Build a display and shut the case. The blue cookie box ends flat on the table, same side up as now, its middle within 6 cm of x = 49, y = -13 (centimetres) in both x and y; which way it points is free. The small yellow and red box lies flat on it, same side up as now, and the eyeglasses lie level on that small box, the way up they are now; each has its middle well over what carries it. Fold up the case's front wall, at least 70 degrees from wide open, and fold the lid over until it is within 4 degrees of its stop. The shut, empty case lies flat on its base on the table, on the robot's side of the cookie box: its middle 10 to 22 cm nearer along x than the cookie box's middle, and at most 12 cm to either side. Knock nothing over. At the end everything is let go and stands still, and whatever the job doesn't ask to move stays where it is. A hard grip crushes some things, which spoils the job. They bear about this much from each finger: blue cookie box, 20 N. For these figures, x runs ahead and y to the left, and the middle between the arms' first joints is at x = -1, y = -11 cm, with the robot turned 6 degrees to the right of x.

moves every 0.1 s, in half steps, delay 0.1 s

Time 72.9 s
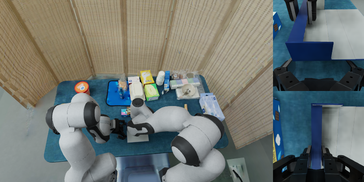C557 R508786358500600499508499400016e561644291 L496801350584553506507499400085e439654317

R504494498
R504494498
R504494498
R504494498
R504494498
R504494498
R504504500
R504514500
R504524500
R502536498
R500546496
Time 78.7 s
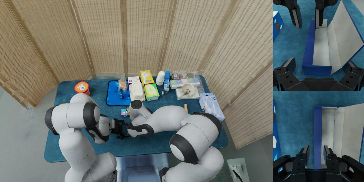C557 R508784357502600500505500400027e561644290 L494801350584554507508500400085e439653316

R530408500 L496496496
R548420508 L496498496
R557432511498496506500 L498498496
R575448516498496506500 L498498498500502498476
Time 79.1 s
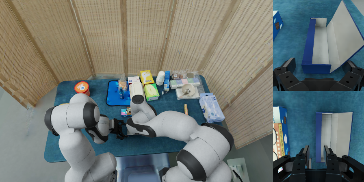C557 R512771358502600500506500400027e565641278 L494801350584554506507500400085e439653315

R585460519498498506500 L500498498500500498476
R589470517 L502498500500500498478
R587478513 L502498500500500498493
R578482508
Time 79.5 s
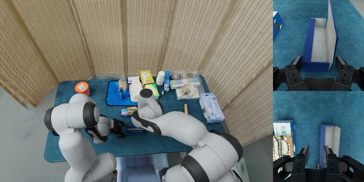C557 R525764363502600500505500400027e568640272 L494800350585553506507499400061e438653315

R566484503500496504500
R554486500500496506500
R542490497500496506500
R537492495500496504500
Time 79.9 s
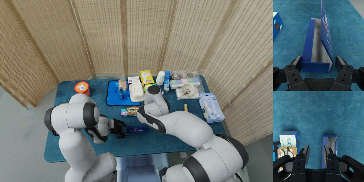C557 R532761366502600500505500400027e569640269 L494800350585553506507499400060e438653315

R531496494
R527498492
R527498494
R527498494
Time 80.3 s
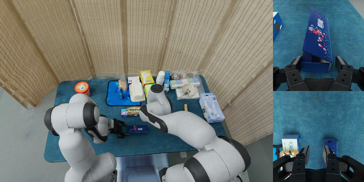C557 R535760366502600500505500400027e570640268 L494800350585553506507499400060e438653315

R529498494
R525500494
R521500492
R515502491
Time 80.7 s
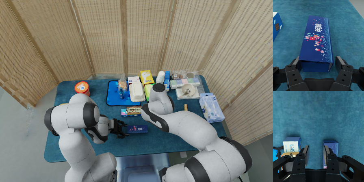C557 R538759367502600500505500400027e570640268 L494800350585553506507499400060e438653315

R511504491
R511504491
R511504491
R509504491
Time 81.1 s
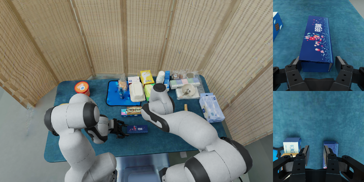C557 R539759367502600499506499400027e571640267 L494800350585553506507499400060e438653315

R503502492
R498502496
R494500498
R494500502
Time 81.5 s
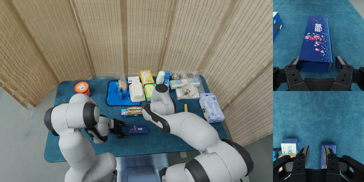C557 R540759365501600499507499400027e571640266 L494800350585553506507499400060e438653315

R496502504
R498502504
R500502504
hold
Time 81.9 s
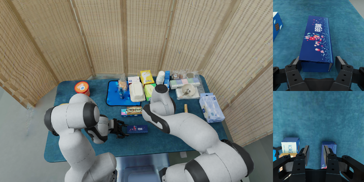C557 R539759365501600500507500400027e570640265 L494800350585553506507499400060e438653315

hold
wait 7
L500502500500500500515
L500502500500500500515
L500502500500500500514
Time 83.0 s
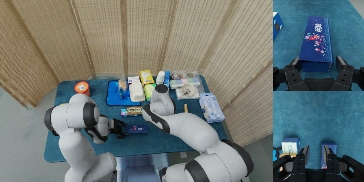C557 R539759366501600500507500400027e570640265 L494800350585553506507499400074e438653315

hold
hold
hold
hold
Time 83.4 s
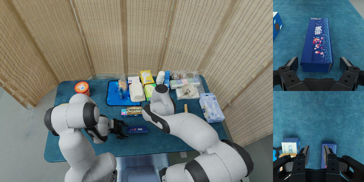C557 R539760365501600500507500400027e570640266 L494800350585553506507499400075e438653315

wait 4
L486482497
L470462496
L445430489
L425400488
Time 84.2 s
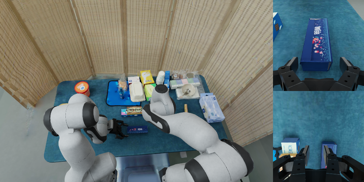C557 R539760366501600500507500400027e570640266 L491799349586551504506499400075e438652312

L411378485
L409366481502496506500
L424380478501496508500
L441398479501496508500
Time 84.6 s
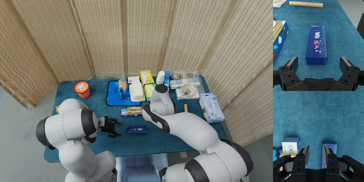C557 R539759366500600500507500400027e570640266 L478784348587550505506499400075e441645299

L467434481501498508500
L487462487499498508500
L499480490500498506500
L503488492
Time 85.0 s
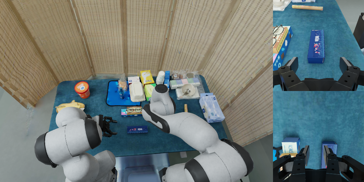C557 R539759366500600500507500400027e570640266 L473777347585552506507500400075e446641287

L504490494
L502490496
L502488498
L502490498
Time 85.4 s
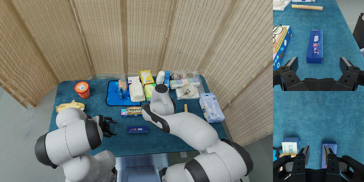C557 R539759366500600500507500400027e570640266 L473776346585552506507500400075e447641286

L504492498
L504496498
hold
hold
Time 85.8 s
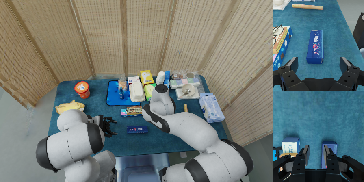C557 R539759366500600500507500400027e570640266 L474775346584553506507500400075e449641284

hold
L500504502
L500504504
L500504504
L500504504
L500504504
L500504504
L500504504
L500504504
L500504504
L500504504
L500504504
L500502504
L498502504
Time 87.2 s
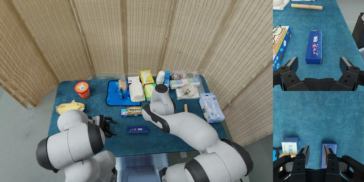C557 R539759366501600500507500400027e570640266 L474775345585553506507499400075e449641283

L498500506
L498500506
L498500506
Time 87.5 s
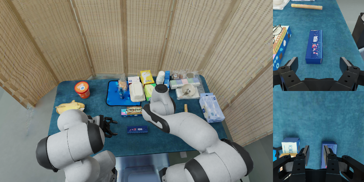C557 R539759366501600500507500400027e570640266 L474775345585553506507499400075e449641284

done
